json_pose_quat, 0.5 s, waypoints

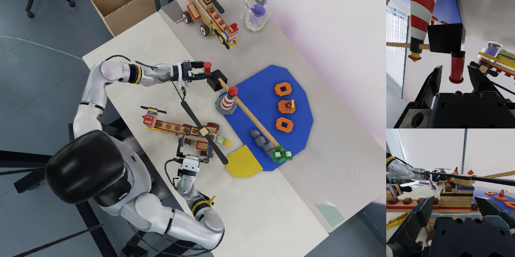R 252 -56 143, 78 62 5, 62 -78 -1, 81. L 442 118 136, 85 -51 -16, 43 83 -35, 49. Camera 177 -135 900, 11 15 -98, 78 -63 0
{"right": {"position": [0.252, -0.056, 0.143], "rotation": [0.242, -0.651, -0.223, -0.684], "gripper": 0.081}, "left": {"position": [0.442, 0.118, 0.136], "rotation": [0.584, 0.066, 0.758, -0.283], "gripper": 0.049}}

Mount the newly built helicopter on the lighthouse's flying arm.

{"right": {"position": [0.268, -0.046, 0.145], "rotation": [0.240, -0.649, -0.222, -0.687], "gripper": 0.082}, "left": {"position": [0.448, 0.117, 0.134], "rotation": [0.584, 0.064, 0.759, -0.282], "gripper": 0.050}}
